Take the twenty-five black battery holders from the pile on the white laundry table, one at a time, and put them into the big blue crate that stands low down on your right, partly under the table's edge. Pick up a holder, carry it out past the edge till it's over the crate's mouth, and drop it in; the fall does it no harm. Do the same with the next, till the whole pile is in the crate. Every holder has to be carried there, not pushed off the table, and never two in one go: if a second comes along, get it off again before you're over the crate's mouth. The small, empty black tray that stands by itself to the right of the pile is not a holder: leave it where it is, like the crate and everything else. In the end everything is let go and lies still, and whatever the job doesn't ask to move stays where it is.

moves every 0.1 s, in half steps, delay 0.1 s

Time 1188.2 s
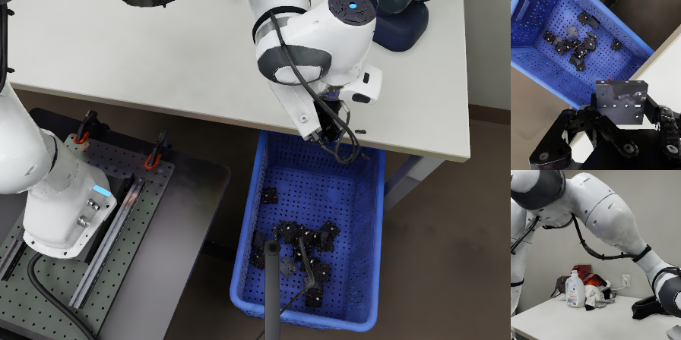C567 R537687350501600500456500590063e438556342

R537478295499544502490e526508462
R517484369500526503490e516506477
R504492449500510503490
hold
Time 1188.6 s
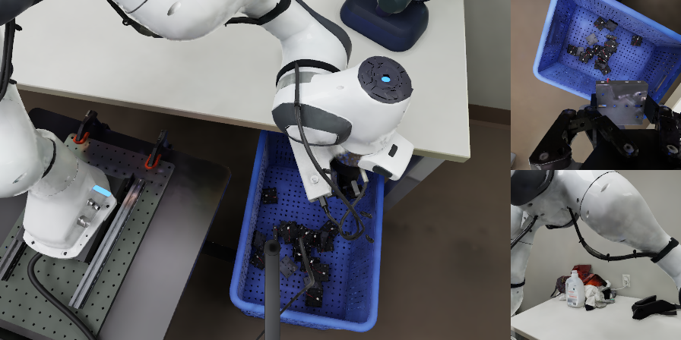C567 R544684319502600500477501597063e441557336

R496500517
R497500513
R496498507
R496498502
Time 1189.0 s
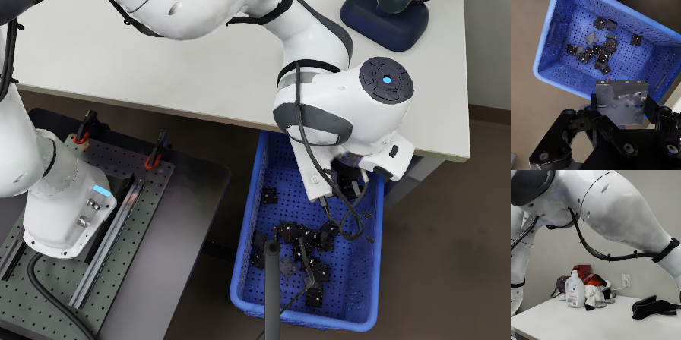C567 R544684321502600500477500597063e442557336

R496496499
R497498497
hold
hold
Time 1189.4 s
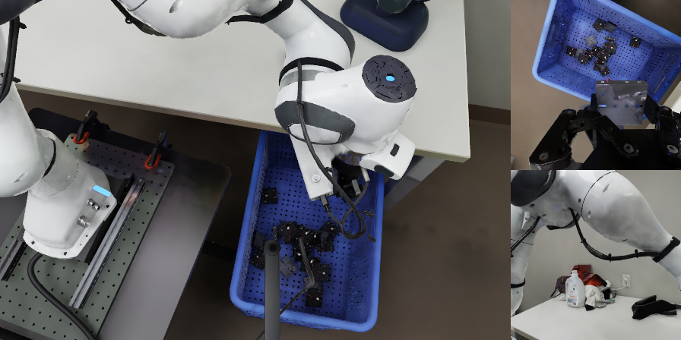C567 R543683321500600500477500597063e442557336

hold
hold
R500500500500500500526
R500500500500500500526
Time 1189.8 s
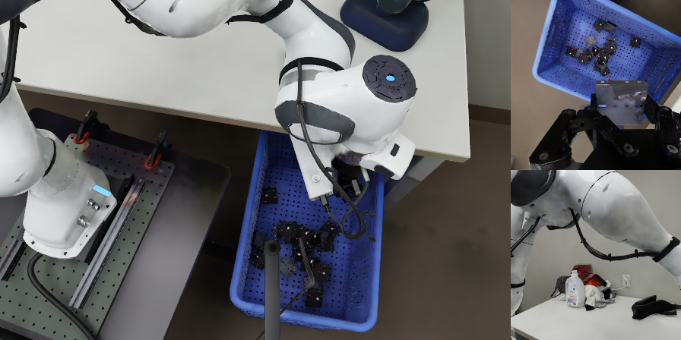C567 R543683321500600500477500597063e442557336

R500498500500500500526
R500498500500500500518
R500498500500500500508
R500496500
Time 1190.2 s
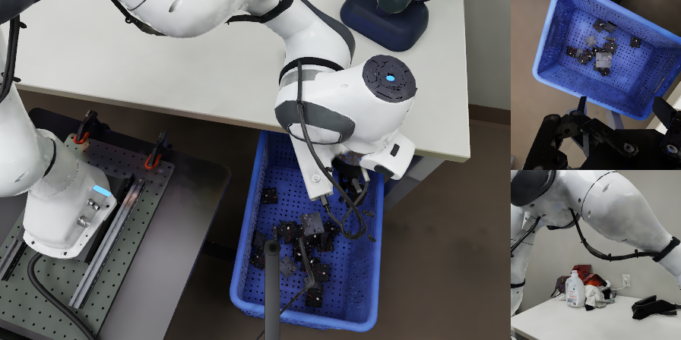C567 R543683321500600500477500597089e442557336

R500470500
R500444500
R499430502
R494424501
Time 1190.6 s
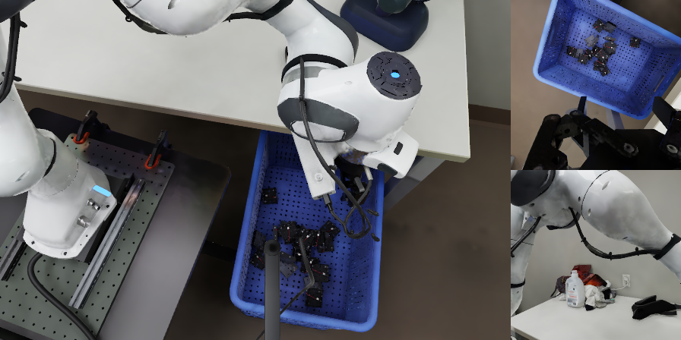C567 R544681321500600500477500597089e441557336

R490442500
R488462498
R488480498
R488490498
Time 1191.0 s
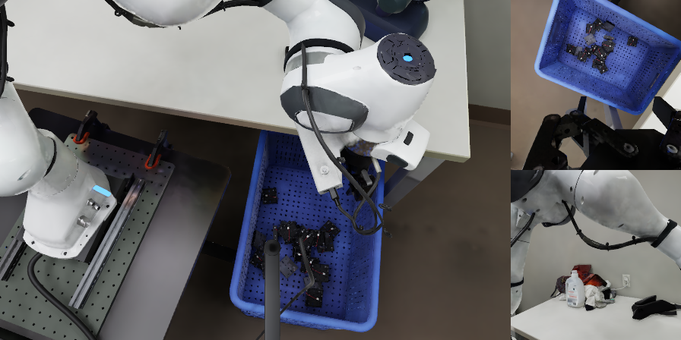C567 R545673321501600501475499597089e438555335

R488494498
R488494498
R490494500
R490494502
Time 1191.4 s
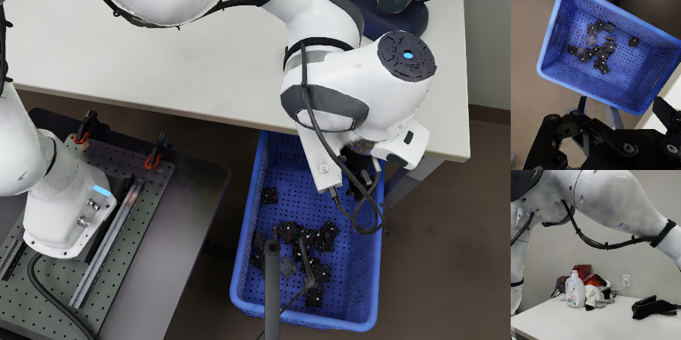C567 R544673320500600500476500597089e437554334

R490496502
R493498502
R496500502
hold
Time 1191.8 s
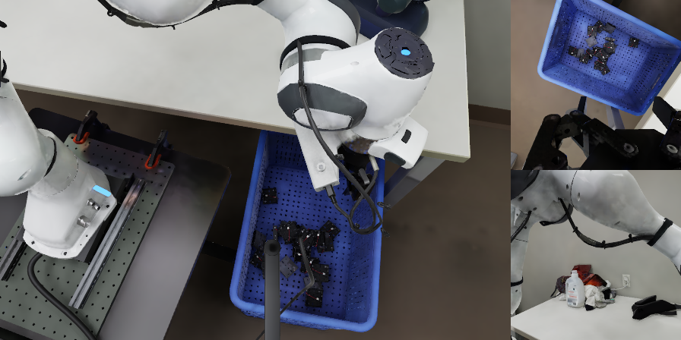C567 R543672320500600500477500597089e436554334

hold
R503502500
R503502500
R504502498
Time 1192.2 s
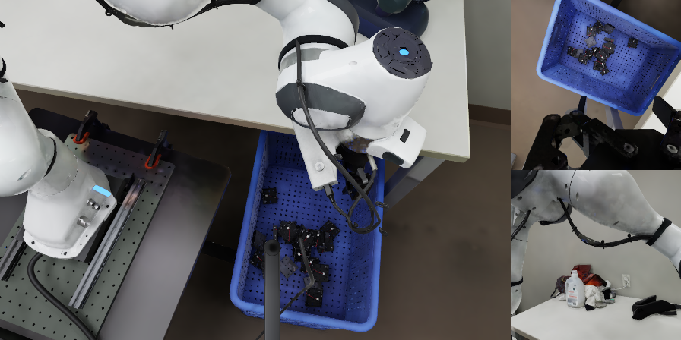C567 R543672321500600500477500597089e436554333

R504502498
R504502498
R504502498
R504502498
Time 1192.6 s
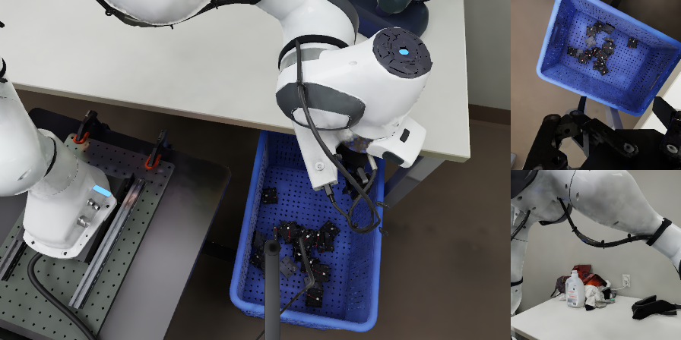C567 R543672321500600500477500597089e436554333

R504502498
R504502498
R504502498
R504502498
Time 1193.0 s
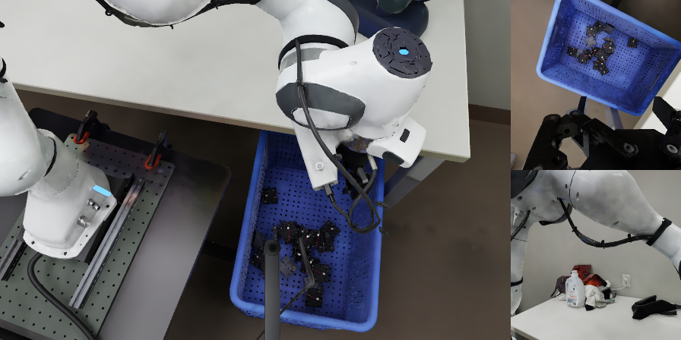C567 R543672321500600500477500597089e436554333

R503502497
hold
hold
